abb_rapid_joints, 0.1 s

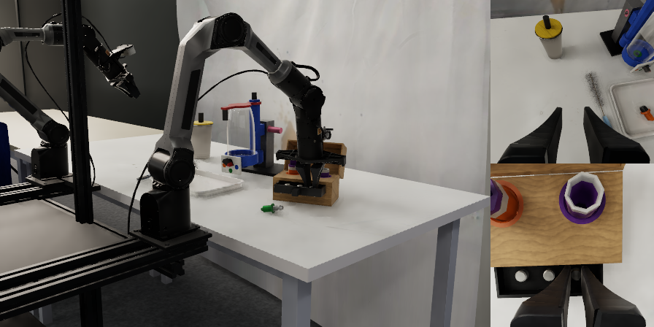R joints -17 107 -64 13 41 -43, 376 -331 56, 24 10 -97, 40 -92 0, 12. L joints -7 48 -46 -1 49 2, 245 278 248, 67 -4 -74, -9 -100 -3, 25. Camera -523 -1103 349, 65 73 -20, 75 -66 0
T_ROB_R: MoveAbsJ [-16.9,106.5,-64.0,13.3,41.2,-43.4], vmax, fine, tool0;
T_ROB_R: g_MoveTo 11.5;
T_ROB_L: MoveAbsJ [-7.2,48.4,-45.8,-1.5,49.4,1.6], vmax, fine, tool0;
T_ROB_L: g_MoveTo 25.0;

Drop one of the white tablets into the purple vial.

T_ROB_R: MoveAbsJ [-16.9,105.9,-64.3,12.9,42.0,-42.5], vmax, fine, tool0;
T_ROB_R: g_MoveTo 6.8;
T_ROB_L: g_MoveTo 26.0;
